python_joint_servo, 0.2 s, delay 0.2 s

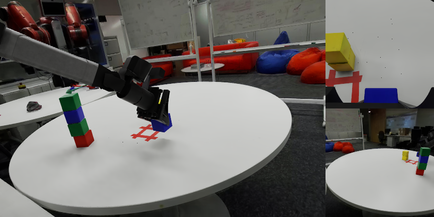R joints -23 126 92 -7 -15 -13, 533 -192 68, 78 -5 -63, -6 -100 1, 47. Camera 45 -583 328, 75 57 -32, 55 -82 -16
arm.servo_j([-0.407, 2.193, 1.608, -0.127, -0.264, -0.230])
arm.gripper.move(0.047)

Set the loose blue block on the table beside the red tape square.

arm.servo_j([-0.415, 2.331, 1.739, -0.174, -0.306, -0.273])
arm.gripper.move(0.003)
